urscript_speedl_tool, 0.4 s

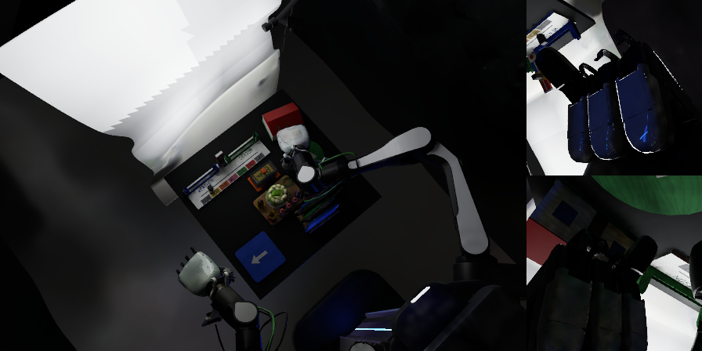R 68 1358 461, -54 84 -2, 4 0 -100, 26, tips 40 97 67, 43 45 73, 23 74 5, 38 72 -9, 49 71 -26. L -132 1232 104, 32 77 56, -86 0 51, 11, tips 34 -91 72, 34 -53 73, 17 -76 7, 31 -76 -4, 42 -79 -24. Camera 1392, 0 96 28, 100 0 0

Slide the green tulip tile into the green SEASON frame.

speedl(in_tool([0.026, 0.029, 0.043, -0.22, 0.01, -0.33]), a=5) # right
rq_move(169) # right
set_thumb([0.000, 0.000, 0.000]) # right
set_index([0.000, 0.000, 0.000]) # right
set_middle([0.000, 0.000, 0.000]) # right
set_ring([0.000, 0.000, 0.000]) # right
set_little([0.000, 0.000, 0.000]) # right
speedl(in_tool([0.000, 0.000, 0.000, 0.00, 0.00, 0.00]), a=5) # left
rq_move(215) # left
set_thumb([0.000, 0.000, 0.000]) # left
set_index([0.000, 0.000, 0.000]) # left
set_middle([0.000, 0.000, 0.000]) # left
set_ring([0.000, 0.000, 0.000]) # left
set_little([0.000, 0.000, 0.000]) # left
